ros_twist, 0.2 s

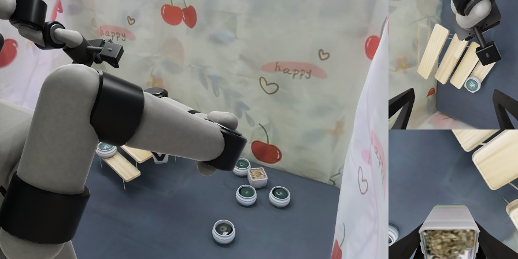R 443 12 163, 1 0 -100, 82 57 1, 45. L 393 124 403, 48 -22 -85, -88 -14 -45, 89. Camera -208 -458 818, 71 39 -58, 48 -88 0

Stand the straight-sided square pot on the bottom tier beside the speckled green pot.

right_twist: {linear: {x: -0.134, y: 0.229, z: 0.033}, angular: {x: 0.01, y: -0.03, z: 1.00}}
right_gripper: {position: 0.000}
left_twist: {linear: {x: -0.190, y: 0.099, z: 0.145}, angular: {x: -0.43, y: -0.29, z: 0.90}}
left_gripper: {position: 0.090}
